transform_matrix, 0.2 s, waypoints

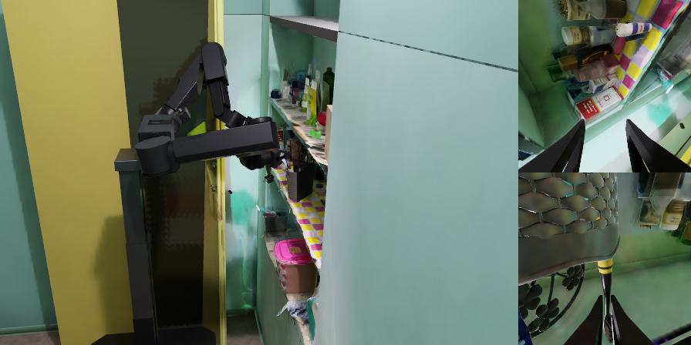R 498 29 172, 95 31 3, -31 95 -2, 8. L 407 203 196, 69 44 -57, -56 -17 -81, 41. Camera 128 -1757 758, 13 93 -34, 99 -14 0
right matrix: 0.032 -0.314 0.949 0.498 -0.011 0.949 0.314 0.029 -0.999 -0.021 0.027 0.172; gripper: 0.008
left matrix: 0.450 -0.561 0.695 0.407 -0.884 -0.169 0.436 0.203 -0.127 -0.810 -0.572 0.196; gripper: 0.041

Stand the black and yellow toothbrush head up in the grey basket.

right matrix: 0.015 -0.297 0.955 0.502 -0.035 0.954 0.298 0.032 -0.999 -0.038 0.004 0.165; gripper: 0.000
left matrix: 0.449 -0.561 0.695 0.407 -0.884 -0.169 0.435 0.203 -0.126 -0.811 -0.572 0.196
